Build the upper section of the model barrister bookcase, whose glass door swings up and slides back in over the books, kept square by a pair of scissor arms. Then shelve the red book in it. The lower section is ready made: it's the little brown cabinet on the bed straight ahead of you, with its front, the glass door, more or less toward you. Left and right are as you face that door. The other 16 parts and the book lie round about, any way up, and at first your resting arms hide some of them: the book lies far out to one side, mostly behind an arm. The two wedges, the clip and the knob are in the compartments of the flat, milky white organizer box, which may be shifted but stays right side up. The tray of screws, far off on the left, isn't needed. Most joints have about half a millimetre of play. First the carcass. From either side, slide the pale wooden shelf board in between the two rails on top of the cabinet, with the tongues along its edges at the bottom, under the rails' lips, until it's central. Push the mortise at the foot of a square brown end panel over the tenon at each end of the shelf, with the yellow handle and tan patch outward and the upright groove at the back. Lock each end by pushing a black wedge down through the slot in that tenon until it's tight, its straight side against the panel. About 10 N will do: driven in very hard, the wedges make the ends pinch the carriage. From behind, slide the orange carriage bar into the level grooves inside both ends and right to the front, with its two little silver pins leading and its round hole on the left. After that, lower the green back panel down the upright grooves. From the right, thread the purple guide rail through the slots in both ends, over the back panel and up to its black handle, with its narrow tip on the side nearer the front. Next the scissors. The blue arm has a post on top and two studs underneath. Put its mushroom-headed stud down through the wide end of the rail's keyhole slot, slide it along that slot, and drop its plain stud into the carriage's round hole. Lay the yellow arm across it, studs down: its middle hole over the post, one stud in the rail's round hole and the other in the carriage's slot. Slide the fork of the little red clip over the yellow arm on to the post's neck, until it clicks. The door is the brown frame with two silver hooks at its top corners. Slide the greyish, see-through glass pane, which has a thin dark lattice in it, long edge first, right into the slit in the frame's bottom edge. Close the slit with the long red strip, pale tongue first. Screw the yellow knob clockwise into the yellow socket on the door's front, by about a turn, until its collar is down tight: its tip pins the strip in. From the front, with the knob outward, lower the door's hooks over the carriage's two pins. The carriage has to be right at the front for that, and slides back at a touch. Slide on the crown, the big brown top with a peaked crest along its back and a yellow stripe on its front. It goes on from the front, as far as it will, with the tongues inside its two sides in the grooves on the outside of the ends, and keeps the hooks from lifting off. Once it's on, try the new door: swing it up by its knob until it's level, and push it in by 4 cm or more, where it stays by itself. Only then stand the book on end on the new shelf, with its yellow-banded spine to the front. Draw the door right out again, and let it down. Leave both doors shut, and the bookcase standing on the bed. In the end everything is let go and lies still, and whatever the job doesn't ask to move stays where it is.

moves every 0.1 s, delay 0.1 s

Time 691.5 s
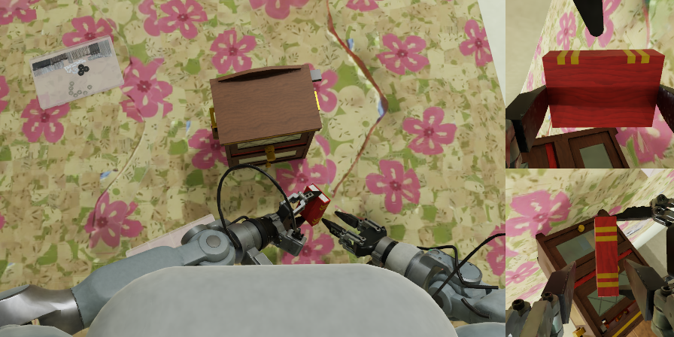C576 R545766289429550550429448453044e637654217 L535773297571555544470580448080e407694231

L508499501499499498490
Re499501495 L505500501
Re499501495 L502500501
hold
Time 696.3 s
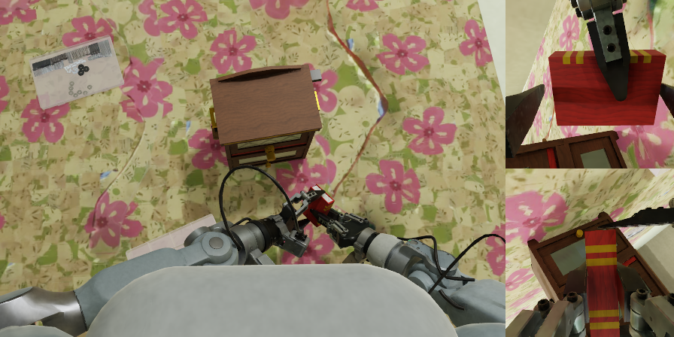C576 R538771294429550550429448452021e632664216 L536771296571554544472580447092e407694229

L472481490505498500460
L470487500510497501460
L470490512514497502469
L477497510510497502481
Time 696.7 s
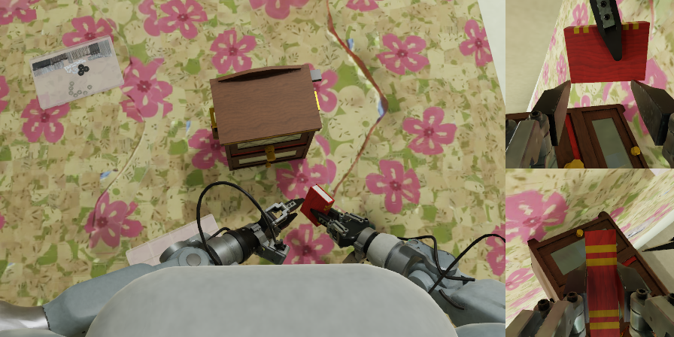C576 R538771294429550550429448452021e632664216 L524765295569549553472586456047e398688224

L478500515510497502491
L476501520514496503500
L477504519511496503500
L481505517509497503500
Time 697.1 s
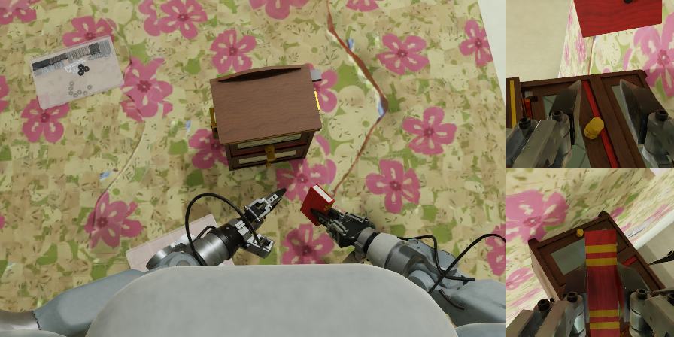C576 R538771294429550551429448452021e632664216 L515764302565541564471591471033e396687222

L481503521511496503500
L482504521510496503500e505504495
L490504512505498502500
L494504511504498501500
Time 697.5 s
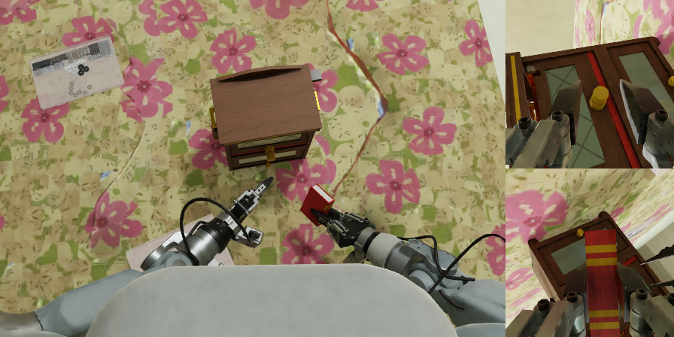C576 R538771294429550551429448452021e632664216 L508765309560534572469593482033e397688222

L497502513506498501500
L497503513506498502500
L497503512504498502500
L498502510503498501500
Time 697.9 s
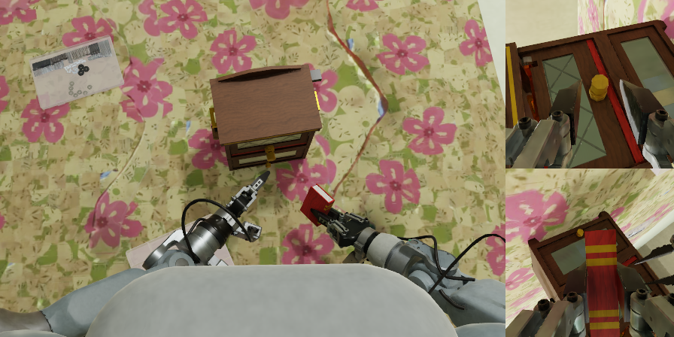C576 R538771294429550551429448452021e632664216 L506766314558530576467594488033e399690222

L499500509504499500500
L498501509504499501500
L497502510503499501500
L498500509503499501500
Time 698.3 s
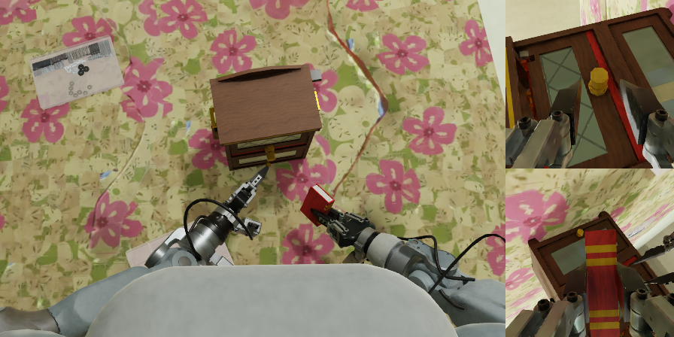C576 R538771294429550551429448452021e632664216 L506766317556527578466594491033e401691222

L499500506e505503496
L500500503e503502495
hold
hold
